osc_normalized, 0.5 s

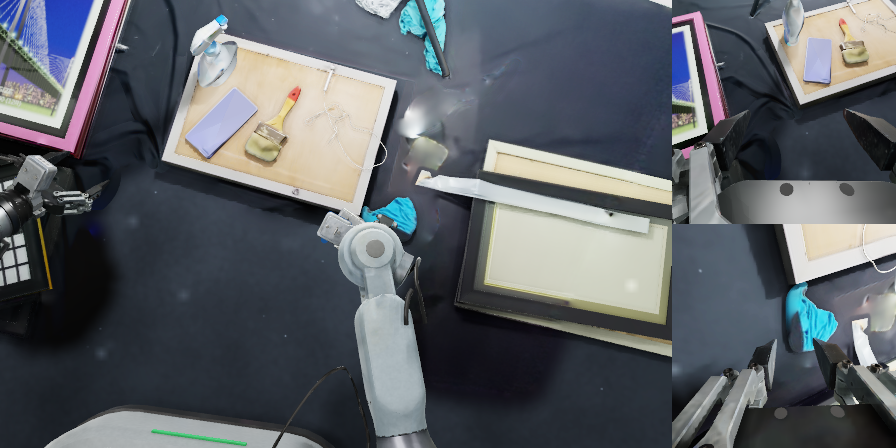R 432 -267 103, 23 -10 -97, 90 -35 25, 38. L 469 267 226, 63 -33 -70, -47 -88 0, 89. Camera 290 -197 1246, 13 2 -99, 13 -99 0

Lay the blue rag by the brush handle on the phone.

[0.092, -0.029, -0.373, 0.005, -0.012, -0.013, 0.22, 0.000, 0.000, 0.000, 0.000, 0.000, 0.000, -0.76]
